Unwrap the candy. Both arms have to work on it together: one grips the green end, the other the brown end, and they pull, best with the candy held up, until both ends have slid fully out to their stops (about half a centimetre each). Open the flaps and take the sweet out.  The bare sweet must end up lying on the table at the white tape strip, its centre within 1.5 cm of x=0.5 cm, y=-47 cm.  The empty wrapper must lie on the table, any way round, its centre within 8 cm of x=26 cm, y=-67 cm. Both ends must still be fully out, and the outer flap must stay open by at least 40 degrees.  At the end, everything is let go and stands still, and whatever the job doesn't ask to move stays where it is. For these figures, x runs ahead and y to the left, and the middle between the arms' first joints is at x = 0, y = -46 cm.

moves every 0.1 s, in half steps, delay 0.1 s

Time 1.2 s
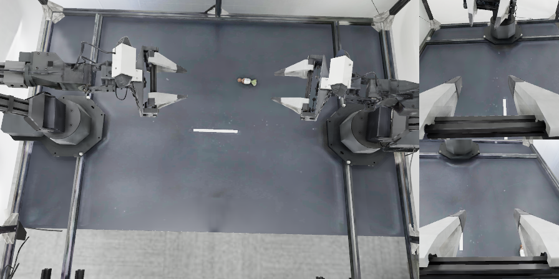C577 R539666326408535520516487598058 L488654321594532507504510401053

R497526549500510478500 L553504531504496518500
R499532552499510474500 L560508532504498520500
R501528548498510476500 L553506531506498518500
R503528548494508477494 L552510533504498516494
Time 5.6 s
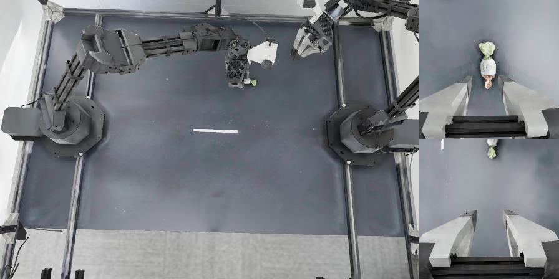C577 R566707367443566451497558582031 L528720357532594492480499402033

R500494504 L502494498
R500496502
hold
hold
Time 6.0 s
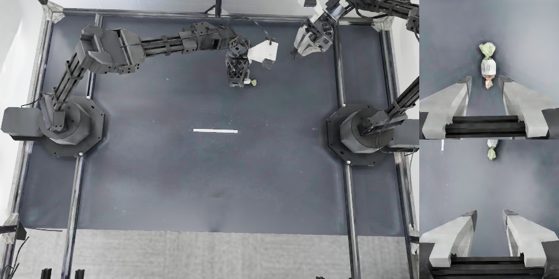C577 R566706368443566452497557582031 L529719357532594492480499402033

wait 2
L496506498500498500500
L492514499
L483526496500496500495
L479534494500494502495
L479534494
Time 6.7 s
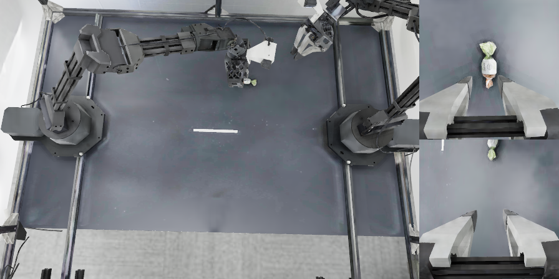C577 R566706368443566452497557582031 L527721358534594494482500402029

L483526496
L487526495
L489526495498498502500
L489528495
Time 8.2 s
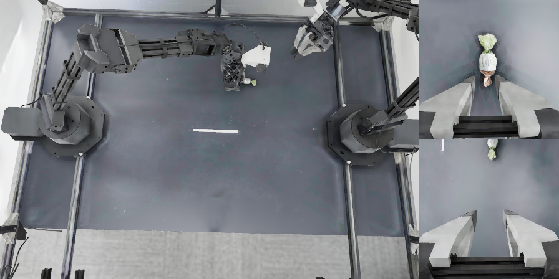C577 R566706368443566452497557582031 L526725357534594495484500401024

L494518499
L496514498
L498508498
L498504500
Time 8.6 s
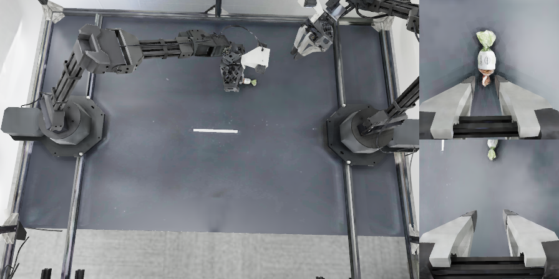C577 R566706368443566452497557582031 L525727357533594495484500401024

hold
hold
hold
L498504498498502500476
L500502500498500500476
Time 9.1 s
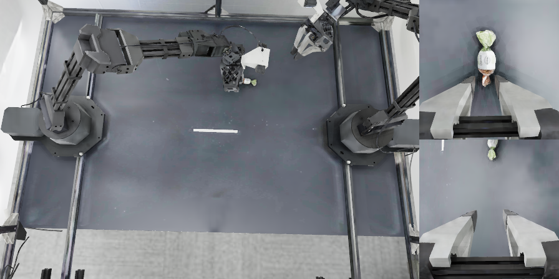C577 R566706368443566452497557582031 L525727357533594494484500401012

L500504498500502500488
L500502498500502500494
L500502498500502500494
L498502500500500500494
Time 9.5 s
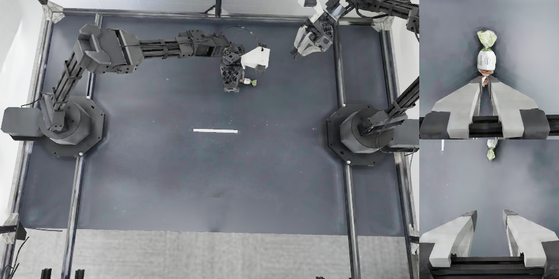C577 R566706368443566452497557582031 L525727357533594494484500401007

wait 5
R496500500 L500494500
R494500503 L500488502
R484502504 L509464509510500497494
R476504504 L520440518519502494494
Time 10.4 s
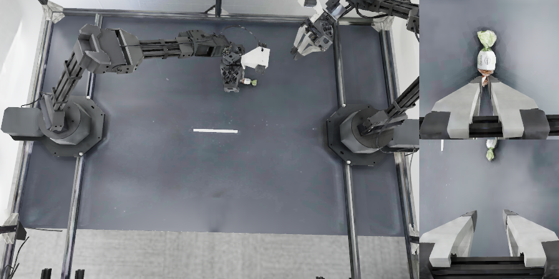C577 R566706369442567453497556583031 L525727357533594495484500401007

R468506503 L531422533531502489494
R462510502 L544404540536500482494
R470508499 L543406530530500481494
R468508501 L547416527530502483494
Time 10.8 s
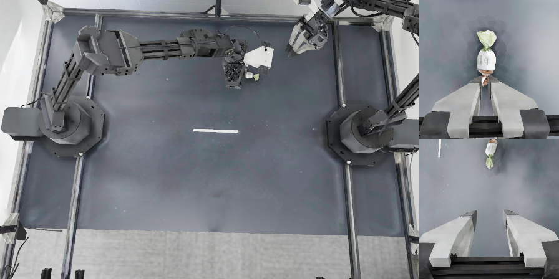C577 R561706370442567453497556583031 L528721362534593510483516403007

R466508501 L547426527533502485494
R468508501 L545432524529502485494
R474508497 L538458518527502487494
R478506498 L536472516523502490494
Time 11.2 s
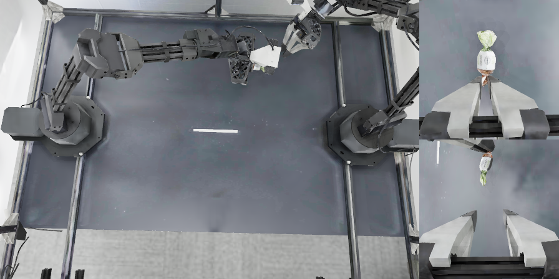C577 R557707371442567453497556583031 L533715366539589523483532407007

R482506498 L531484513521502492494
R483506496 L529490509518502494494
R485506495 L525490508514502495494
R486506497 L525488508514502495494
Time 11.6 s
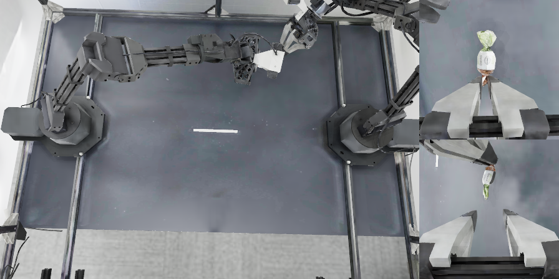C577 R555707371442567453497556583031 L536716368540586532481541411007

R487506495 L523490506512500495494
R487506495 L525490506511500493494
R489506495 L521488504507500493494
R491504495 L516482502505502493494
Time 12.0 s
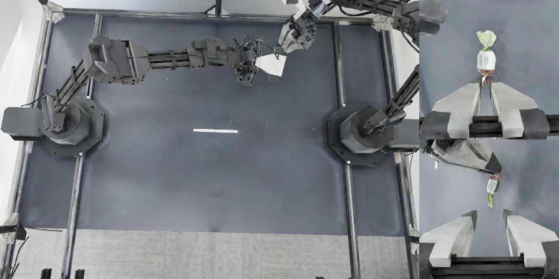C577 R554708371442567453497556583031 L538718368540585536481546413007

R493504495 L514478501503500494494
R493504495 L512478501503500494494
R493504495 L512478501501500494494
R496502496 L514478501501500494494
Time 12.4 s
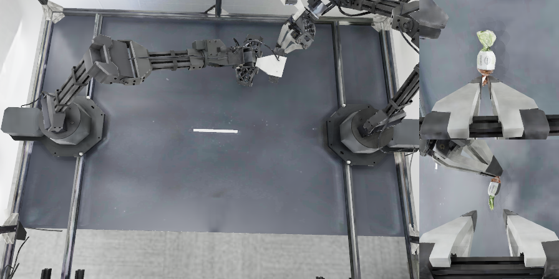C577 R553708371442566452497556583031 L538718369540584536481547414007

L510482501
L506486499
L504494498
L502494500
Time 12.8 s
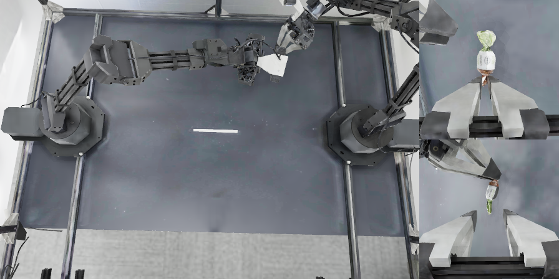C577 R553708371443566452497557582031 L539716369542583536481547414006

L500494502
L502492502
L500496500
L500496500
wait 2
R499508492
R499516486498502500500 L500496500
R497526474496504498500 L500496500
R499534468494504499500
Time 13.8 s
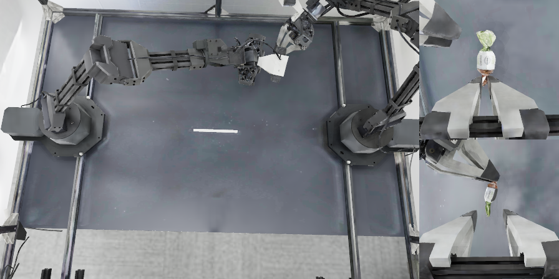C577 R553710370442566453498557582031 L539716369542583536481547414006

R499532468 L500496500
R502526476496502500500 L500496500
R502522478496502500493
R500520480498500500493
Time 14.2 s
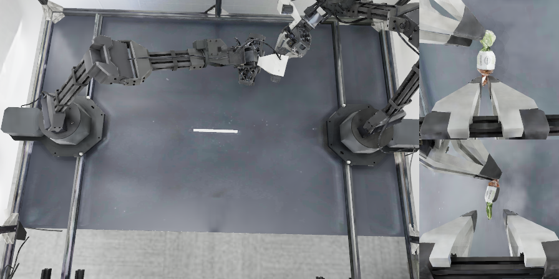C577 R552713366441565453500559581029 L539716369542583537481547414006

R498520480
R498520480 L500496500
R500516482
R500516482
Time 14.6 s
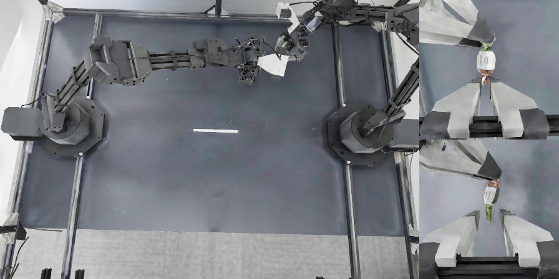C577 R551716365440565453500559581025 L539716369542583537481547414006

R500516482
R502514484
R503510488
R505506489
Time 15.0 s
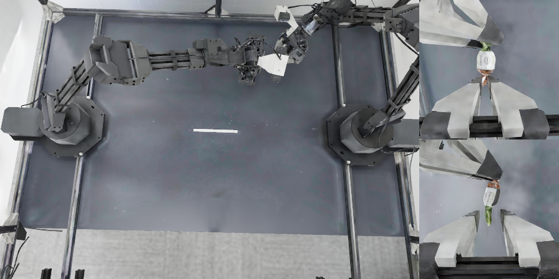C577 R550717364440565453500559581025 L539715369542583537481547414006

R505506489
R505506489
R503504494
R502504496
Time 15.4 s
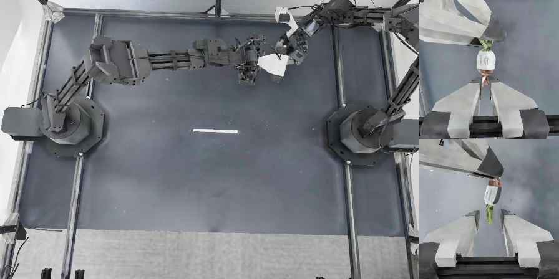C577 R551718363441565452500559581025 L539715369542583537481547414006

R502502498
hold
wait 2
R500500500500500500475
R502500500500502500475
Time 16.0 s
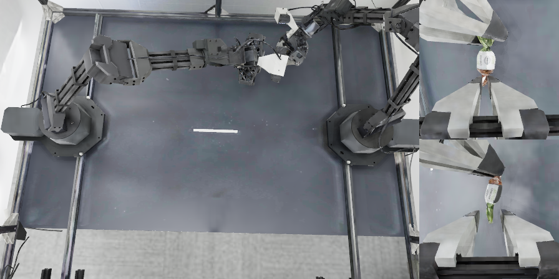C577 R551718363441565452500559581012 L539715369542583537481547414006

R500500500500500500488
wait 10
R502500500 L498500502
R506500499 L494500503
R508500497 L492500503
